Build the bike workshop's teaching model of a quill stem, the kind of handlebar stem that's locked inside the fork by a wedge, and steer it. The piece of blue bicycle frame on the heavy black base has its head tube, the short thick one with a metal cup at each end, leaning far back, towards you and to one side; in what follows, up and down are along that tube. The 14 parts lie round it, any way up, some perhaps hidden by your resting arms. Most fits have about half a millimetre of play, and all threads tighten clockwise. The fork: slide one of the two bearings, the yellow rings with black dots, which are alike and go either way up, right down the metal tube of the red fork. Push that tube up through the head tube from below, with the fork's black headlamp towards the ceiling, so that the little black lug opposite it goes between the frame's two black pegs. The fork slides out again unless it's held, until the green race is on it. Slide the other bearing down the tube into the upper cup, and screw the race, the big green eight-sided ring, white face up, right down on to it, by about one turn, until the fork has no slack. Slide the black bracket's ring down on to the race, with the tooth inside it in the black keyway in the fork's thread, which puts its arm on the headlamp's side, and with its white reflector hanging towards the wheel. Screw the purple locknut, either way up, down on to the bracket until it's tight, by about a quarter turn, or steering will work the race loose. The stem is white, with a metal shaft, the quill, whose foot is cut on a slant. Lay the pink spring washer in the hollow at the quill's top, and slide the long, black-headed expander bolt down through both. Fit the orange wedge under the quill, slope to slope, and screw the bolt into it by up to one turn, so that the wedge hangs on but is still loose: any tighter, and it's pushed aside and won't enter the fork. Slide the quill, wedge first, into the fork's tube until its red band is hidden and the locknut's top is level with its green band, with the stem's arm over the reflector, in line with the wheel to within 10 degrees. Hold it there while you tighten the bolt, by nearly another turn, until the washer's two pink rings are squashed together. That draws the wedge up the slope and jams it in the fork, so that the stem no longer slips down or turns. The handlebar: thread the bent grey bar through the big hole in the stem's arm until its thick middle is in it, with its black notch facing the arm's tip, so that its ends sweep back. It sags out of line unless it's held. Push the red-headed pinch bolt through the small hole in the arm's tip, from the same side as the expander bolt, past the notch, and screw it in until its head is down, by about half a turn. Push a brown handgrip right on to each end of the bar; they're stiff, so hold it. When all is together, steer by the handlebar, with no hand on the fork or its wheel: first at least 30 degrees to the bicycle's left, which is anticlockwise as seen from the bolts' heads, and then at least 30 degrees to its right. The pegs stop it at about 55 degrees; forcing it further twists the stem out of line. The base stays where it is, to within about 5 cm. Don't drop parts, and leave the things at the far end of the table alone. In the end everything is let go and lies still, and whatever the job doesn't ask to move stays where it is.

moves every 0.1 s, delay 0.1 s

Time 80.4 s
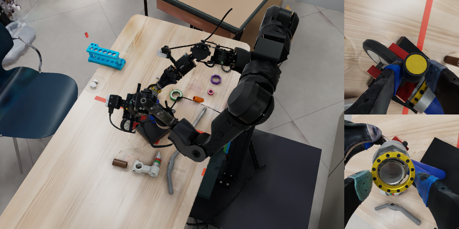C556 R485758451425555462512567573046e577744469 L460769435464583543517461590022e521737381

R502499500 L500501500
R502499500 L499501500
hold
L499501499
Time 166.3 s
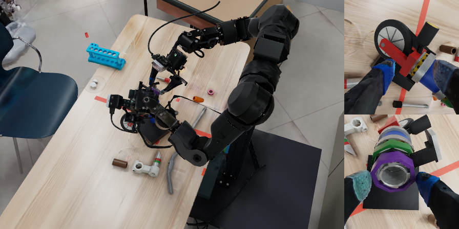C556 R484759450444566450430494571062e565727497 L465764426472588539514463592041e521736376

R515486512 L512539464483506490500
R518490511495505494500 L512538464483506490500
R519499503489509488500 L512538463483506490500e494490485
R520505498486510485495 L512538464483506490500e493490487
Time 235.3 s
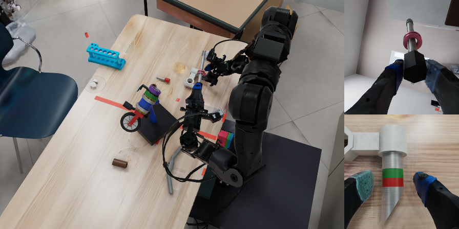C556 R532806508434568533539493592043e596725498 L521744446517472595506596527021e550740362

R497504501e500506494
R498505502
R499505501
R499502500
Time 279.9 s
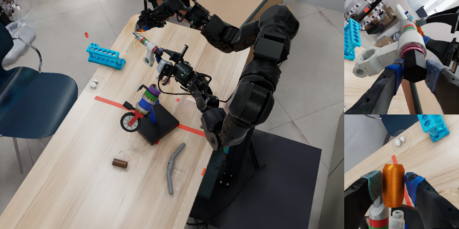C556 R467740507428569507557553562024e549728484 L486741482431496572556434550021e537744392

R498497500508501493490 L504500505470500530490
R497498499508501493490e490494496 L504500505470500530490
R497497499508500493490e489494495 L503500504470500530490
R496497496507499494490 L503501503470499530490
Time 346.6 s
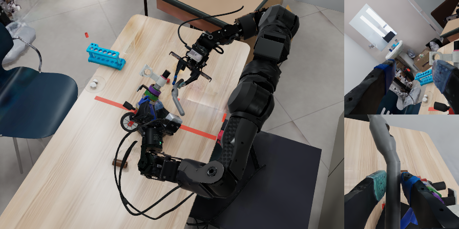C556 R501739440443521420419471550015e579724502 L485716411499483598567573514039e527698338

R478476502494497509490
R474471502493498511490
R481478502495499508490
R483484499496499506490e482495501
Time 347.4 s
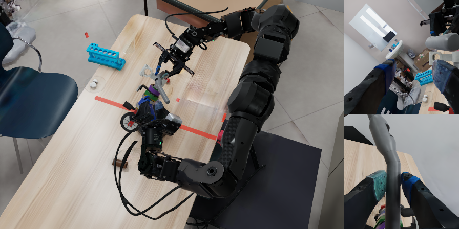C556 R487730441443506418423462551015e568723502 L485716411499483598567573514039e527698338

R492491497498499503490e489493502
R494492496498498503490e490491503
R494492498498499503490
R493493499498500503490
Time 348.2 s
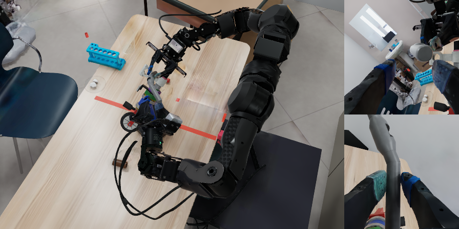C556 R482728439443502418424460551015e562722501 L485717411499483598567573514046e527698338

R501495500 L500500499500499500508
R500495500
R500495500
R500496500
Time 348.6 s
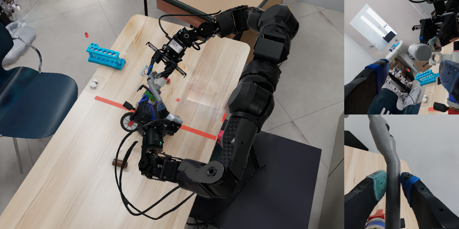C556 R482727439444501417424460551015e561720501 L485717411499482598567573514054e527698338

R500498500
hold
hold
hold
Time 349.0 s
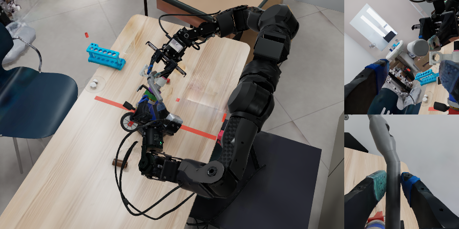C556 R482727439444500417424459551015e561720501 L485716411498482598567573514054e527698337

hold
L500499505500499500488
L500499510500498501488
L501498514500499501492
L501496514
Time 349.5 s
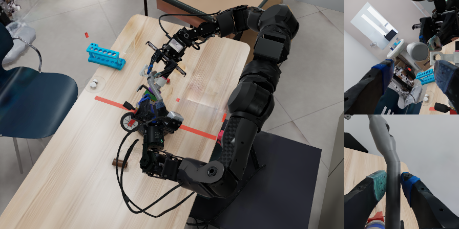C556 R482727439444500417424459551015e561720501 L485717413497483599566573515042e527698337

L501496513502500500500
L500497508
L500497507501500501495
L499496508500500501495
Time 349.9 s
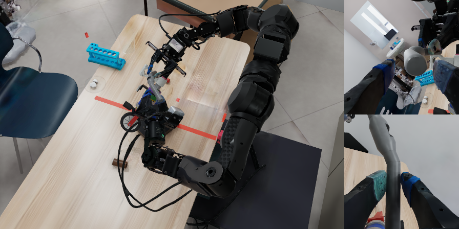C556 R482727439444500417424459551015e561720501 L486717417495483598567573516038e527699338

L500495510
L500496508
L501497507
L500497506
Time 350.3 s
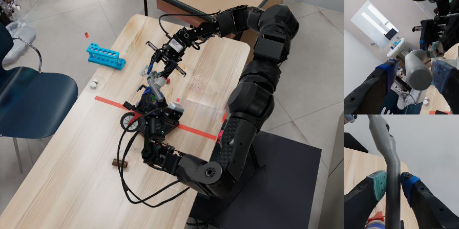C556 R482727439444500417424459551015e561720501 L485716420495483598567573516036e526700338

L500497505
L500497503
L500498502501501501464
L500498502501500501464
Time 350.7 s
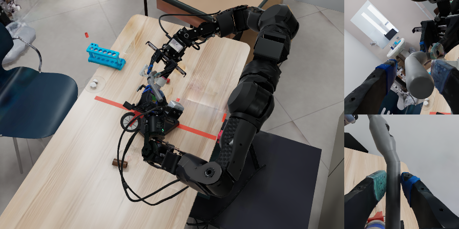C556 R482727439444500417424459551015e561720501 L485716421496483598567573516028e526701339

L500498502501500501479
L500498502500501501486
L500499501500501500486
L500499501500500500486
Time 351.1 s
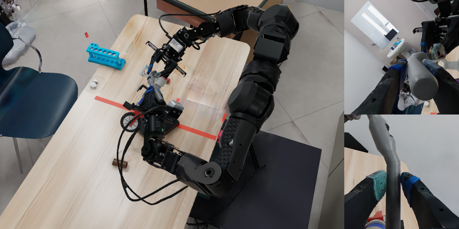C556 R482727439444500417424459551015e561720501 L485715421496483598566573516015e526701339

hold
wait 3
R500500499500499500520
R500500499500499500520
R500500500500500500515
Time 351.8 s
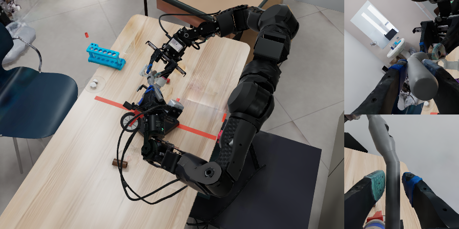C556 R482726439444500417424459551025e561720501 L485715421495483598566573516015e526701339

hold
hold
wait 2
R506500508
R510500514
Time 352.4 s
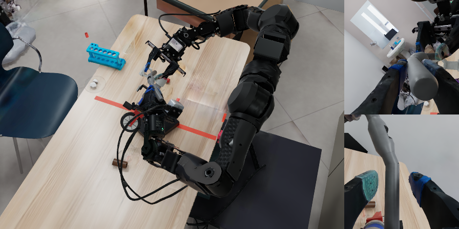C556 R482726440444500417424459551033e562720502 L485715421495483598566573516015e526701339

R509501514
R508500510
R508499509
R507499510
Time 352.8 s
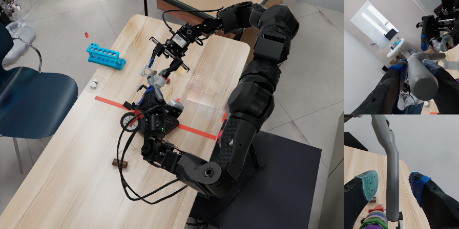C556 R485727445444500417424459551033e565718504 L485715421495483598566573516015e526701339

R506500508e504491507
R505500506e503491506
R505500505
R505498506
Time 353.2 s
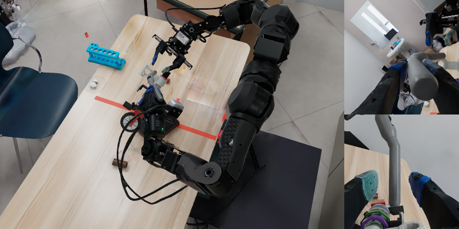C556 R487727448444501417424460551033e567716506 L485715421495483598566573516015e526701339

R505499506
R503500503
hold
hold
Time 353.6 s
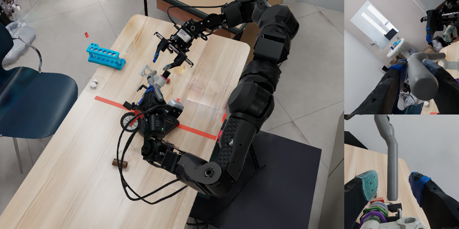C556 R488727450443500418425459552033e570715507 L485715421495483598566573516015e526701339

hold
R512511516497509496500 L495504501500492499490
R522523533496519491500 L490509502499483497490
R524537539497524488500 L496513508499489497490
R519538534496524489500 L503514513
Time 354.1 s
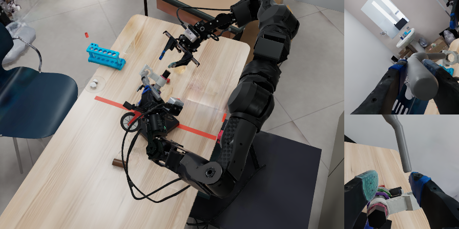C556 R493732459430502429433467566033e578713509 L482717422481484597564573524015e527701338

R514543530496523488500 L503508510
R512547530496524487500 L501503503
R509550529496524486505
R508551528496524485505
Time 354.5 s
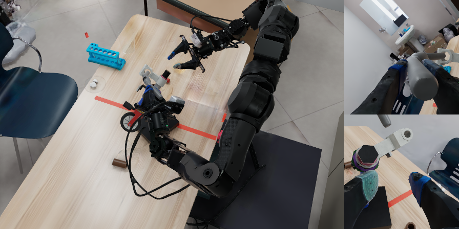C556 R498748472410510457456480588034e587713509 L483720425481484597565572524015e526703339

R505552528496524485500e506520488
R504553526496524485500e504524485
R502551528495526485500
R501551527495525484500
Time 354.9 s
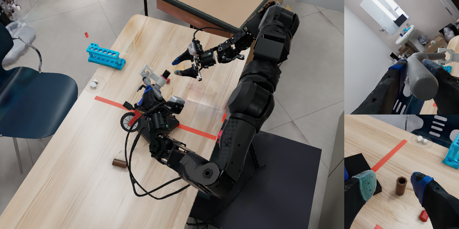C556 R500771484405531493491493599038e588721503 L483720425481484597565572525015e526703339

R500551526495524483500
R500550527494525483500
R498550527493525484500
R496550528493525485500
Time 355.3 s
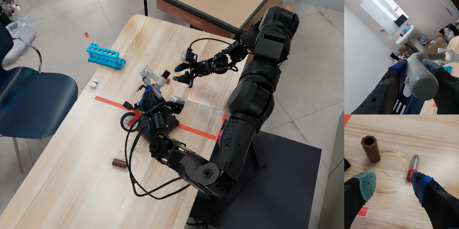C556 R500793494419554521525500597038e584730497 L483720425481484597565572525015e526703339

R496529518497515491500
R499509508500505497500e496506492
R499500503e502503496
R501501502
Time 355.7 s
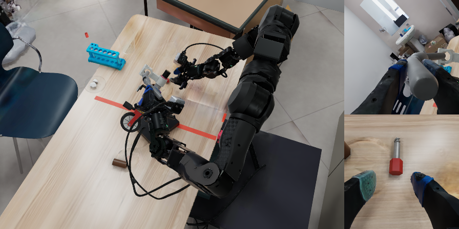C556 R499799500426560530537500593038e579734492 L483720425481484597565572525015e526703339

R502503499
R501502499
R501502500
hold
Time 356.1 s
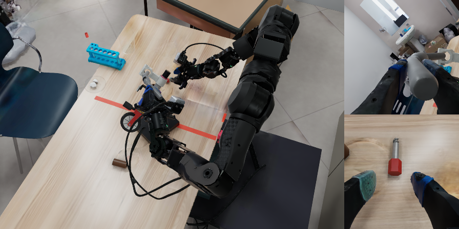C556 R499799499426560530538500593038e579734492 L483720425481484597565572525015e526703339

hold
hold
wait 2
R496507501
R492513502500502500500
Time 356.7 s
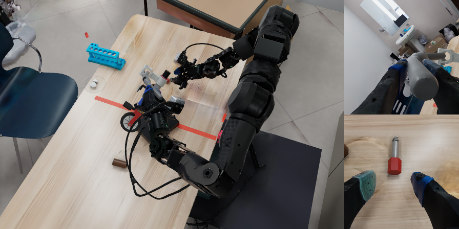C556 R499801499427562529538500593038e578735491 L483720425481484597565572525015e526703339

R490512503
R491505503
R494504505
R494505504
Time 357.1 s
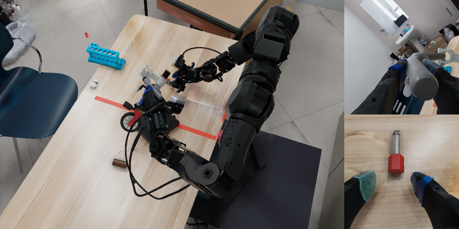C556 R497806500428562531540500592038e575737487 L483720425481484597565572525015e526703339

R493504503
R494503503
R495501503
R495502502
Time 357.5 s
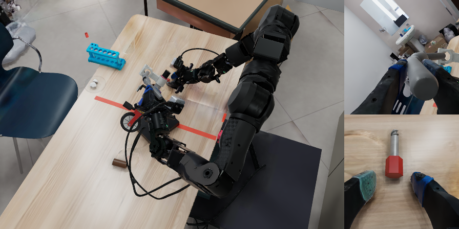C556 R496808501428562531540500592038e572738485 L483720425481484597565572525015e526703339

R494502502
R495501501
R498501501
R499501500500500500462
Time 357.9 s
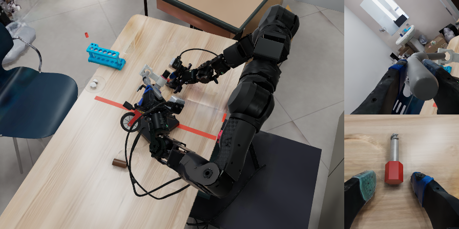C556 R494808501427560532540500592038e570738484 L483720425481484597565572525015e526703339

R500501500500500500462
R499500498500500500477
R499500498500500500482
R499500498500500500482
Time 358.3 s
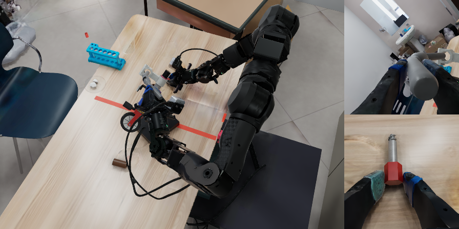C556 R494808502427560532540500592019e570738484 L483720425481484597565572525015e526703339

R499500499500500500482
hold
hold
hold
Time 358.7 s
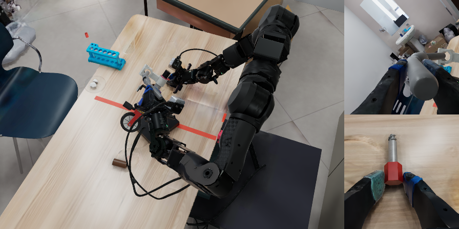C556 R494808501427560532540500592019e571737486 L483720425481484597565572525015e526703339

hold
R500483500501499500490
R500467499502498500490
R499463498510490503490
R499469494517483504490
R501475492520480503490
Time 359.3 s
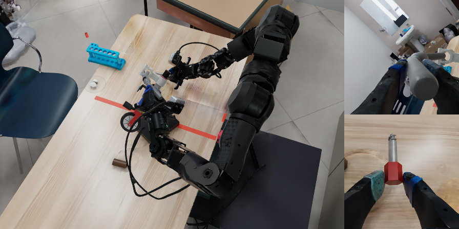C556 R494797500423556530528488595019e575734492 L483720425481484597565572525015e526703339

R501474494522479503490
R500473494523479504490
R498471494522480505490e510488513
R498471493522480505490e511488512
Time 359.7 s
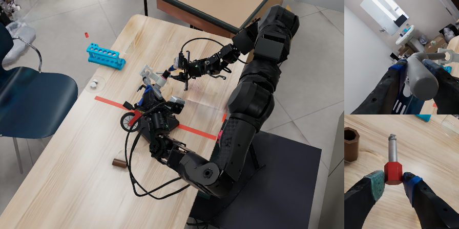C556 R495789497414546522503462592019e579730497 L483720425481484597565572525015e526703339

R500473495521480504490
R502474495521480503490
R500472495522480503490
R499471493522479504490e510486510
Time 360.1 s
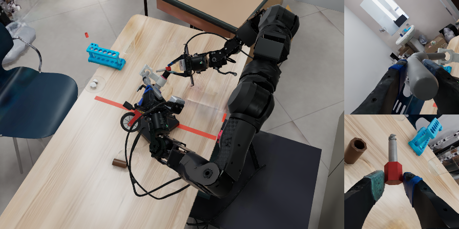C556 R495780494408538508480435574019e582724502 L483720425481484597565572525015e526703339

R500472493522479504490e511487508
R501473495521481504490
R500473495522481504490
R499471494522480504490
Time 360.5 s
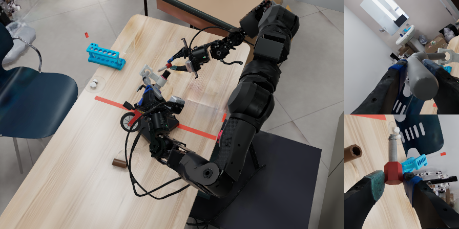C556 R495769490407534489465414536019e585717507 L483720425481484597565572525015e526703339

R500472493521479503490
R500471493521479504490
R500471492522479504490e507486505
R501472492522479504490e507488504
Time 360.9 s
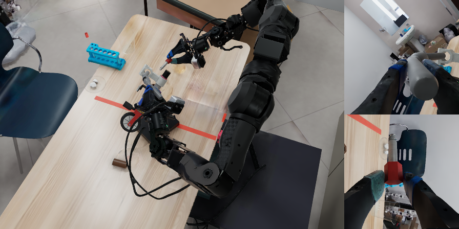C556 R495760488411537474462408501019e586710510 L483720425481484597565572525015e526703339

R500470493521479505490
R501472493521479504490
R499469494521479505490
R500470493522479504490
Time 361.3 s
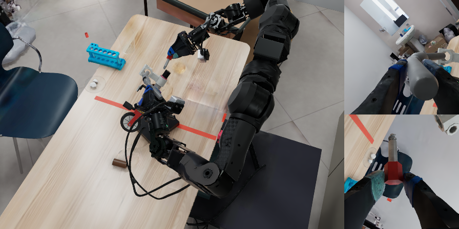C556 R496750484421545458473413458019e587705512 L483720425481484597565572525015e526703339

R500470494522480504490
R500470493522479505490
R500471494522479505490
R499481496513488503490
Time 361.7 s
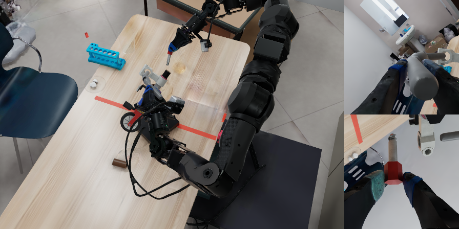C556 R497740482433556452494431428019e585702513 L483720425481484597565572525015e526703339

R498489498504496502490
R501497498
R501498499
R501498499
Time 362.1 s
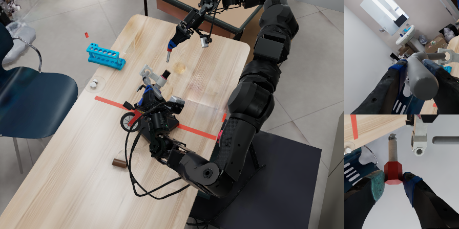C556 R496738481433557452497434425019e584701513 L483720425481484597565572525015e526703339

R501498499
hold
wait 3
L499502502
L497504504
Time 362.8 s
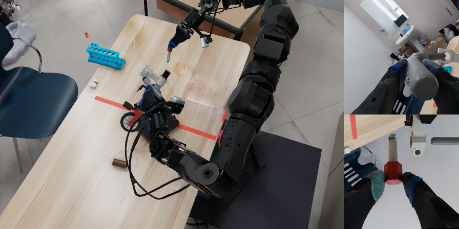C556 R496738481433557452497434425019e584701513 L483720425481484597565572525015e526704340

L497504504
L499504504
L500505505
L500505505
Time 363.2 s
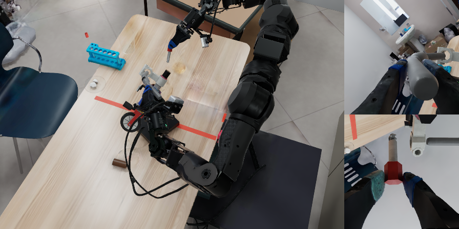C556 R496738481433557452497434425019e584701513 L482722427481484597565572525015e525706341

L499504505
L500504506
L500503505
L500503505
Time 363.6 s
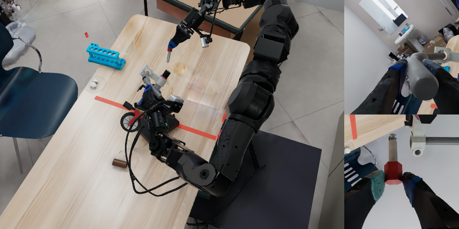C556 R496738481433557452497434425019e584701513 L482724429481484597565571525015e525708342

L500504505
L500504505
L499504505
L500504506
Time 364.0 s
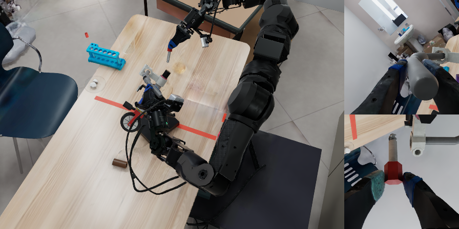C556 R496738481433557452497434425019e584701513 L482725431480484597565571525015e524710343

L500504505
L500504505
L499504505
L500504505
